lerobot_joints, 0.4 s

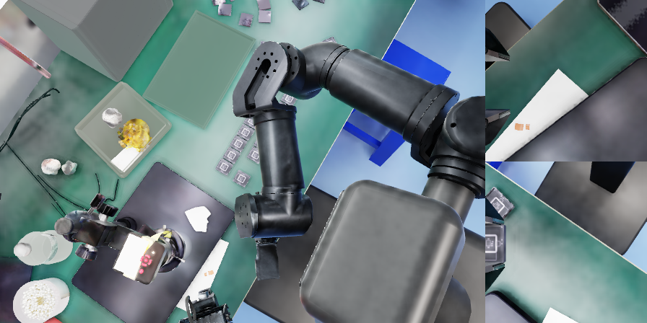R joints 113 -167 -70 -129 -37 85 18, 195 -13 59, 1 0 -100, 85 53 0, 38. L joints -67 73 -121 -147 146 -40 63, 203 224 93, 0 0 -100, 73 -68 0, 52. Camera 225 26 1009, 9 -16 -98, -88 -47 0
{"right_j1.pos": 112.8, "right_j2.pos": -166.5, "right_j3.pos": -69.6, "right_j4.pos": -128.6, "right_j5.pos": -36.7, "right_j6.pos": 85.4, "right_j7.pos": 17.9, "right_grip.pos": 36, "left_j1.pos": -66.8, "left_j2.pos": 72.6, "left_j3.pos": -120.9, "left_j4.pos": -146.6, "left_j5.pos": 145.7, "left_j6.pos": -40.1, "left_j7.pos": 63.4, "left_grip.pos": 49}

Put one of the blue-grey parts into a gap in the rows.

{"right_j1.pos": 114.8, "right_j2.pos": -156.0, "right_j3.pos": -75.9, "right_j4.pos": -129.5, "right_j5.pos": -38.6, "right_j6.pos": 86.6, "right_j7.pos": 17.0, "right_grip.pos": 29, "left_j1.pos": -66.8, "left_j2.pos": 72.6, "left_j3.pos": -120.9, "left_j4.pos": -146.6, "left_j5.pos": 145.7, "left_j6.pos": -40.1, "left_j7.pos": 63.4, "left_grip.pos": 49}
